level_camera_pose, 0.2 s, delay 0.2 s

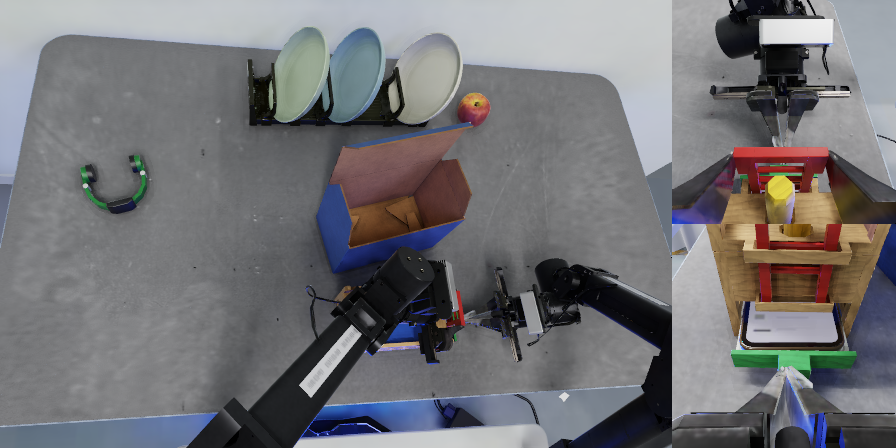R 395 827 146, -88 47 -9, -10 0 100, 0. L 323 719 144, 87 49 7, 8 -1 -100, 57. Camera 860, 16 92 36, 99 -17 0
R599707286412547491490500600000 L581680286587549507508499400057

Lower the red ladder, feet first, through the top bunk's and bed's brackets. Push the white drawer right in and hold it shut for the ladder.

R588707287412547492491500600000 L580681286587549508509500400017
